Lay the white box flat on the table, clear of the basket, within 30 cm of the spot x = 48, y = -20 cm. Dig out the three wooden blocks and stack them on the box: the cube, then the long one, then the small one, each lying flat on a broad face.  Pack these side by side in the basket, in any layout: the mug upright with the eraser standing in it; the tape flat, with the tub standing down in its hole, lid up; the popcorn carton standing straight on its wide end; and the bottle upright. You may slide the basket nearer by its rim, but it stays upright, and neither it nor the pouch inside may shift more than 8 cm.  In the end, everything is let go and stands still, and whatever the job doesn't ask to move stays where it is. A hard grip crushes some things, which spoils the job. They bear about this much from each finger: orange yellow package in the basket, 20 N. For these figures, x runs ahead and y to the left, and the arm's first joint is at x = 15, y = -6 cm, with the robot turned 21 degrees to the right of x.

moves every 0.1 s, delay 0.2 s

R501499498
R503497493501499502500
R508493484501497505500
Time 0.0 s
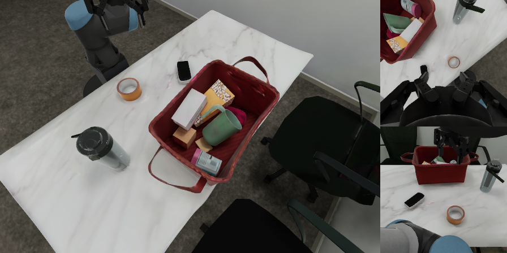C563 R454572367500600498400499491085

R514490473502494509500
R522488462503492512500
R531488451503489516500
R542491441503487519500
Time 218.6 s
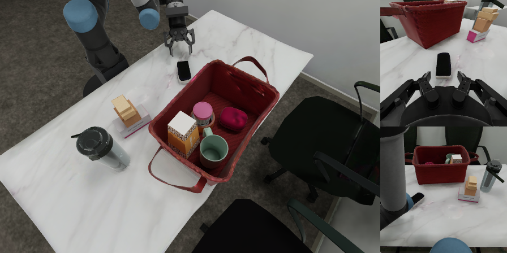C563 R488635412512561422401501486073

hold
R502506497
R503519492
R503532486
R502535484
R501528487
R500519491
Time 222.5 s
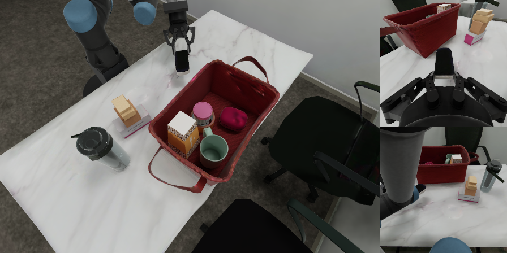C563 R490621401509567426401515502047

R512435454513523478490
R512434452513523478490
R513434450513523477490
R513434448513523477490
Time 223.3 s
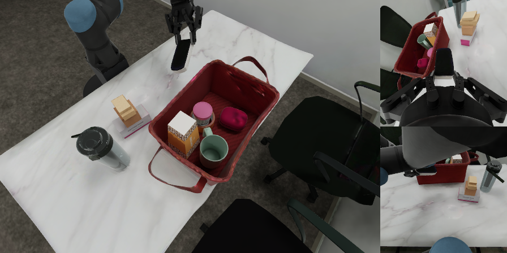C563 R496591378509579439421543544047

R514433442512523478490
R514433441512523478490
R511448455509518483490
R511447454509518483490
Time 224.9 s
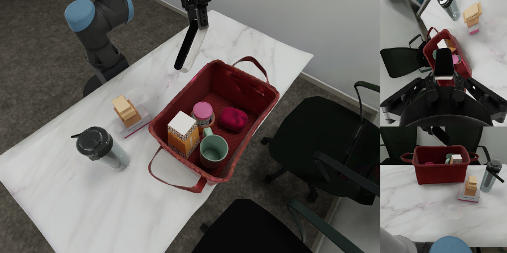C563 R503558347518586452468551580047

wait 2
R502502497500501498490
R507508488502505494490
R515517474506512488490
R523527458510520481490
R529537441515527474490
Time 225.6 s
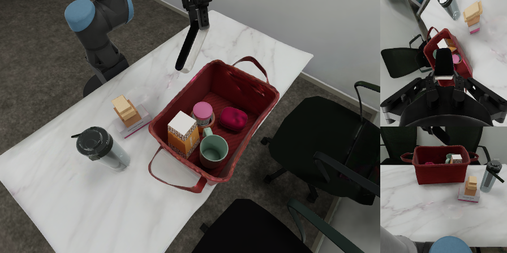C563 R505559344520586453473551582047

R532545426518533469490
R531550414521538465490
R528554406523540463490
R521555404524540462490
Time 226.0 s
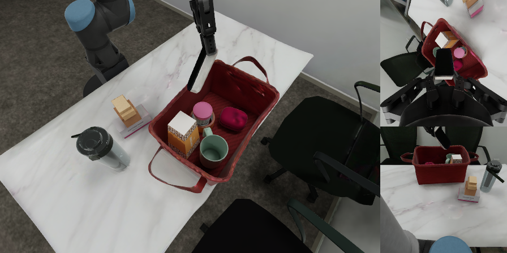C563 R512569328529586458507542591047

R514553407523538464490
R508548415521535467490
R503540428518529472490
R500530446514522479490
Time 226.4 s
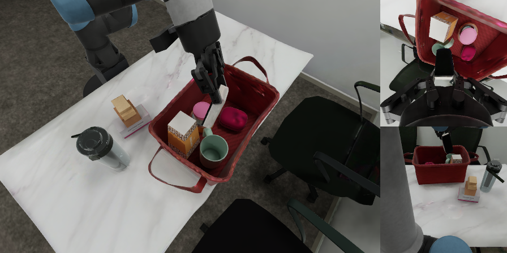C563 R516581309541583462541520589047

R499519464509514486490
R498511479506508492490
R499505489503504496490
R499502494501502498490
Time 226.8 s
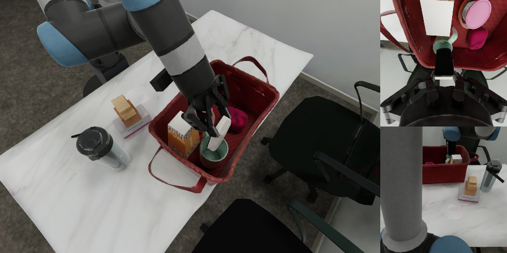C563 R516588296548580464558502581047

R500500497
R500500498
hold
hold
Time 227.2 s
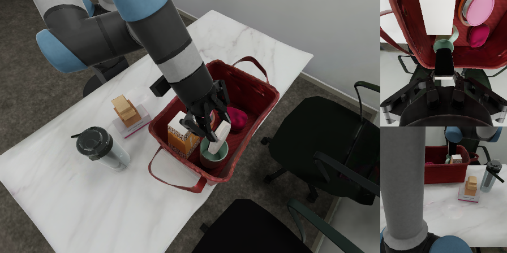C563 R516588295549579463559501580047

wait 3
R498503501500501499490
R496507502499502499490
R496513502
R496518502
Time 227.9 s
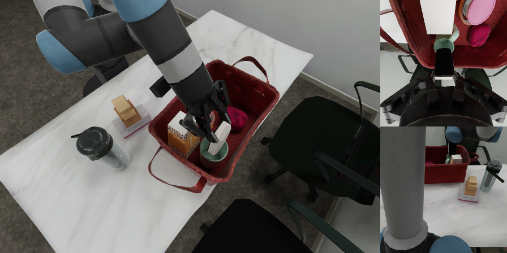C563 R516588295549579463560500580047

R497522502
R498525501
R498526501
R499523501
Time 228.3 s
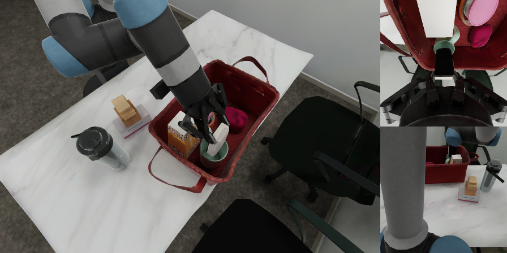C563 R516592295549578462561501580047

R499523501
R499524501
R499524501
R499524501
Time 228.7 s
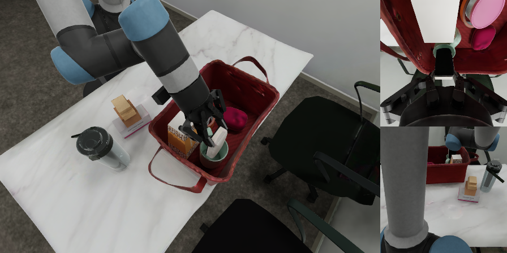C563 R516597295549578462561501579047

R499523501
R499522501
R499519502
R499517502
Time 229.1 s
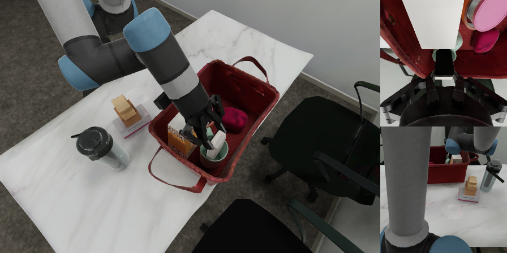C563 R516603295549578462561501579047

R499516502
R499515501
R499514501
R499513501
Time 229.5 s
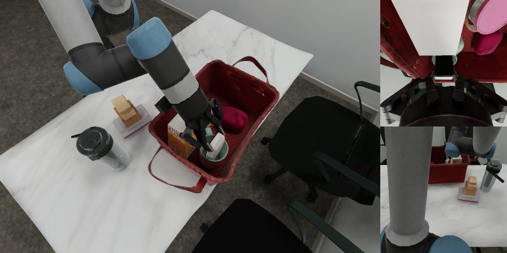C563 R516606295549578462561501579047

R499512502
R499511502
R499510502
R499510501
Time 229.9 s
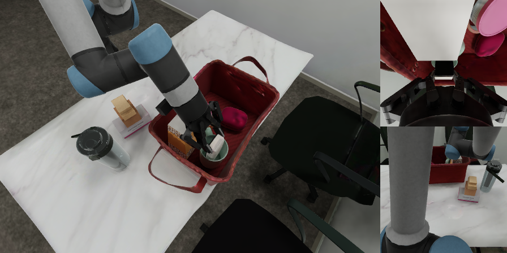C563 R516609295549578462561501579047

R499509501
R499509501
R499508501
R499507502
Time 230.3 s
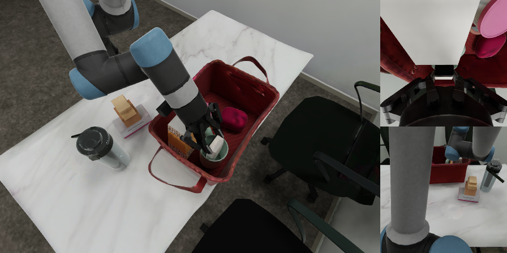C563 R516610295549578462561501579047

R499507502
R499507502
R499507502
R499507501
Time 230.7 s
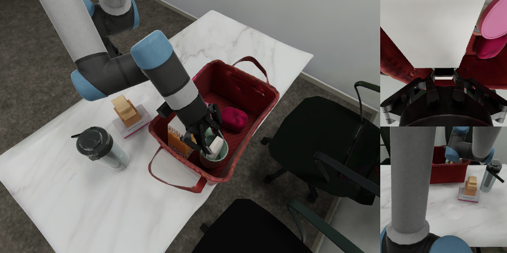C563 R516611295549578462561501579047

R499506501
R499506501
R499506502
R499507502
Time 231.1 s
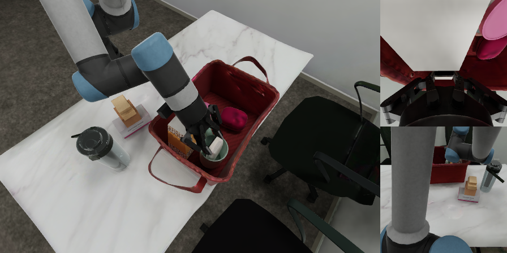C563 R516612295549578462561501579047

R499506502
R499505502
R499504501
R499503501
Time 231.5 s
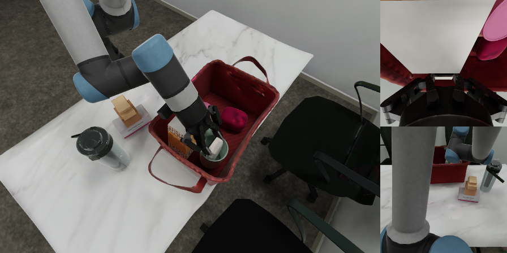C563 R516613295549578462561501579047

R499502501
R499502501
hold
hold
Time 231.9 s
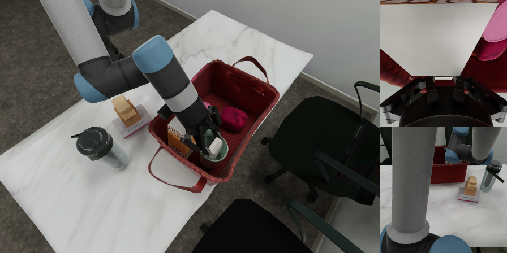C563 R515614295549578462561501579047

hold
hold
hold
R500499500500499500538
R500499500500499500538
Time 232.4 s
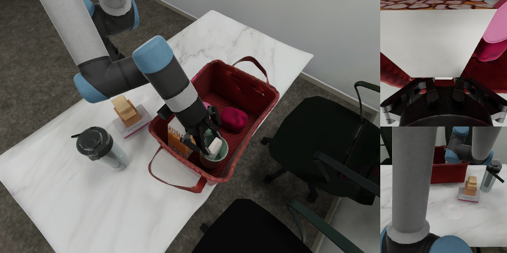C563 R515614295549578462561501579047

R500499500500499500538
R500499500500500500538
R500499500500500500534
R500499499500500500518
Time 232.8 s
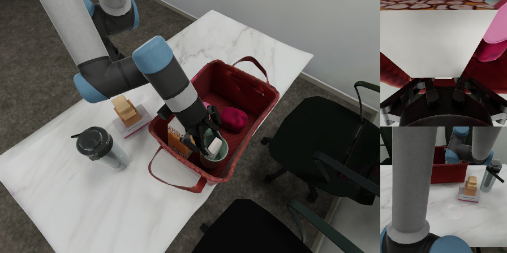C563 R515614296549578462560501580074

R500499499
hold
hold
hold
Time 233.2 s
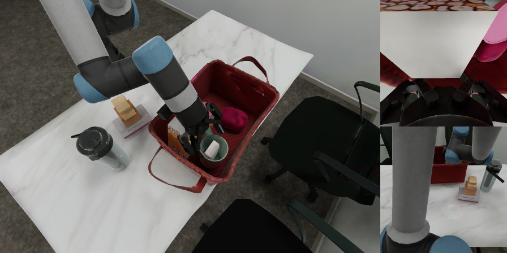C563 R515614295549579462560501580085

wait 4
R500482501
R500465501
R500448501
R500437501
R495433501498493502500
R490433501497485505500
R483435501495478507500
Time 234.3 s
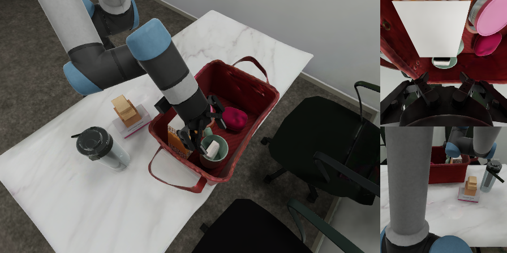C563 R515600295549579463559501581085

R477436500495473509500
R472437500494470509500
R469437500494469510500
R466437500494468510500
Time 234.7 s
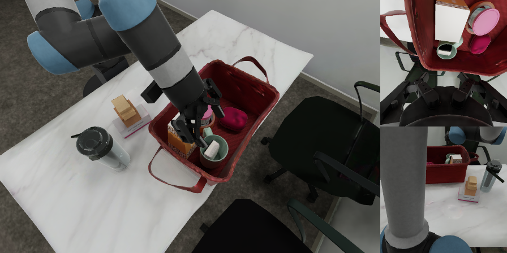C563 R510584295551581470541508591085

R465437501494468510500
R463437501494468510500
R461436501494468510500
R460436500494468510500
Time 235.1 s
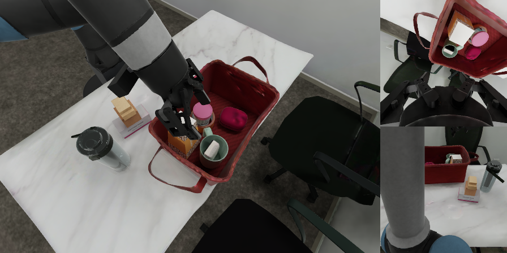C563 R502570295550584479515515598085

R459436500494468510500
R458437500493468510500
R457437500493468510500
R455437500493468510500
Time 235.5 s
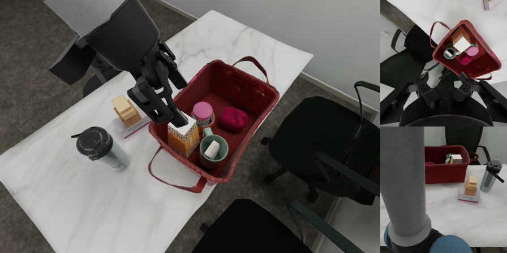C563 R493557295548587487490520598085

R454437500494468510500
R453437500494468511500
R453439500494468511500
R452440499494468511500
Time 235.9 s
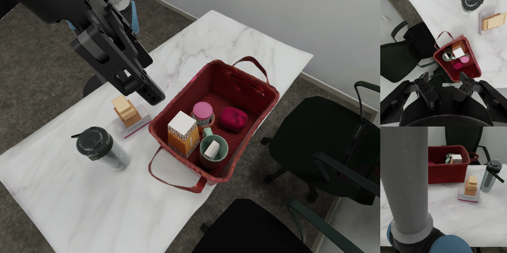C563 R481539295542591495460523589085

R451440499494468511500
R463455499496475508500
R474470499498483506500
R485485499499490503500
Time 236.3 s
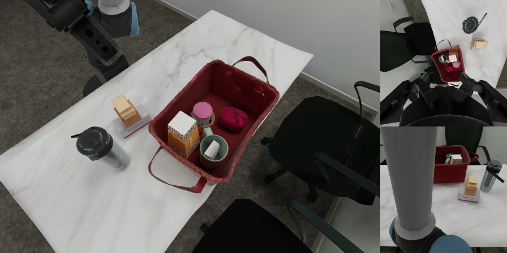C563 R472526295535594499439523576085

R492494499500495502500
R496499499
R498502499
R499503499
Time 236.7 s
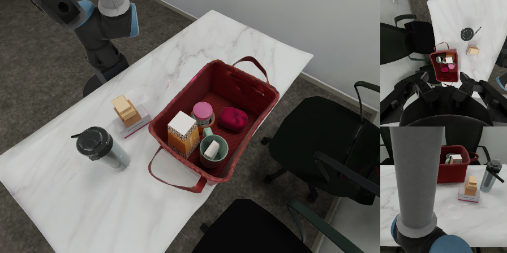C563 R468521295533594501433523570085

R500503499
R500502499
hold
R500504498500499500500
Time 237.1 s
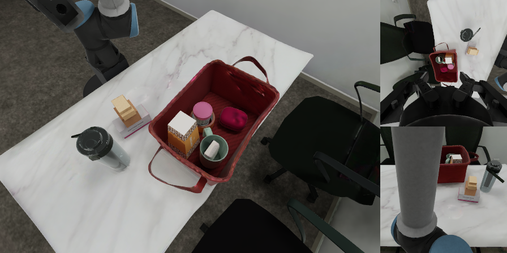C563 R468522295532595502432522570085

R496513495498496501500
R490527490496491503500
R483544485494485505500
R476561482492479507500
R469576481491473510500
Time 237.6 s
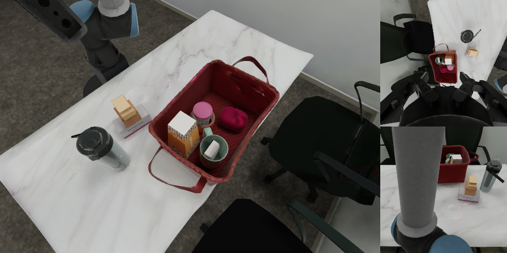C563 R466528292530595502427522565085

R462589483490468511500
R457599486490464513500
R453605492491462513500
R451607498492460514500
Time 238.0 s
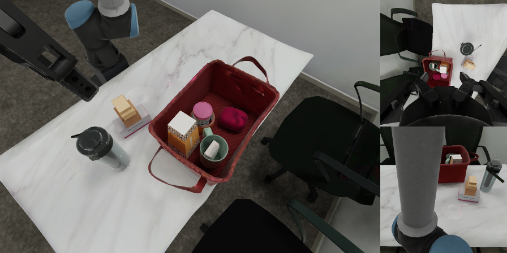C563 R459546288523597501414520547085

R450606506493460514500
R452601512494462513500
R455592517496464512500
R460580519497469511500
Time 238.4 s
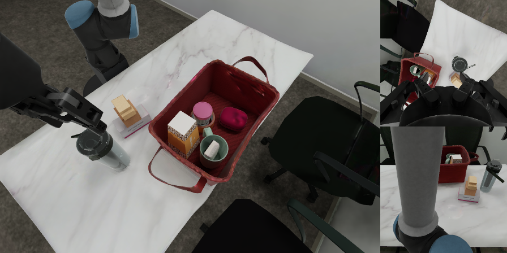C563 R447572287511599500402511515085

R467565519498474509500
R475546516498481507500
R484529512499487505500
R491515508499493503500
